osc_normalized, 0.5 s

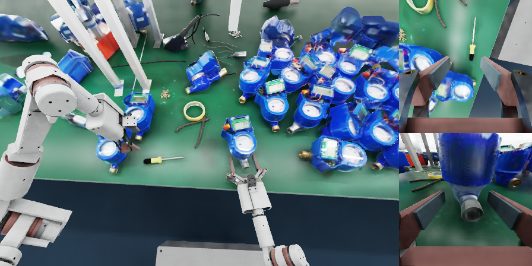R 636 -95 34, 96 16 -22, 16 -99 1, 76. L 646 255 174, 2 -10 -99, -98 -18 0, 57. Base. Camera 443 22 705, 39 6 -92, 3 -100 -5

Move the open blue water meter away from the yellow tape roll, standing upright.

[0.201, 0.017, -0.010, 0.008, -0.001, -0.127, -1.00, 0.000, 0.000, 0.000, 0.000, 0.000, 0.000, -0.43, 0.000, 0.000, 0.000]
